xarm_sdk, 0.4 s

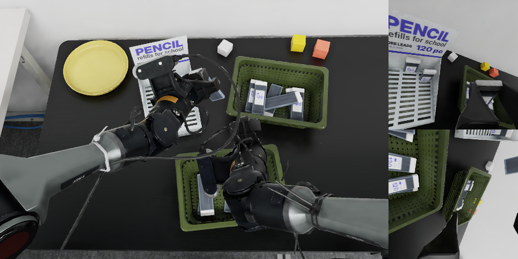R 268 -90 194, 69 -13 -71, 72 17 67, 74. L 398 10 233, 81 -33 -49, -6 -87 49, 31. Camera -3 0 847, 42 2 -91, -2 -100 -4
right.set_servo_cartesian([267.6, -89.8, 193.8, 136.3, 12.2, 91.8])
right.set_gripper_position(632)
left.set_servo_cartesian([397.8, 10.4, 232.5, 134.6, -46.0, 32.4])
left.set_gripper_position(263)

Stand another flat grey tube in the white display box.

right.set_servo_cartesian([238.5, -40.4, 143.9, 163.3, 27.2, 139.2])
right.set_gripper_position(639)
left.set_servo_cartesian([419.1, 87.6, 211.2, 193.7, -65.9, -4.3])
left.set_gripper_position(169)
